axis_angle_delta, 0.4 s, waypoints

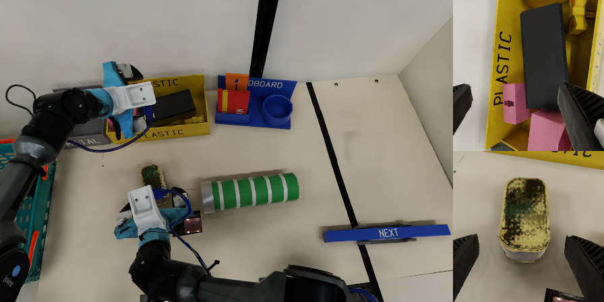R 301 103 53, 72 14 -68, 18 -98 0, 85. L 539 110 145, 58 -33 -74, -80 -9 -59, 81. Camera 114 -36 706, 41 -7 -91, -13 -99 2

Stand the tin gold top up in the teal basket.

right position: 2.7 0.7 -1.9; rotation: 0.58 -0.65 -0.50 1.1; gripper: 8.1
left position: 0.0 0.0 0.0; rotation: 0.13 0.35 0.93 0.1; gripper: 8.2
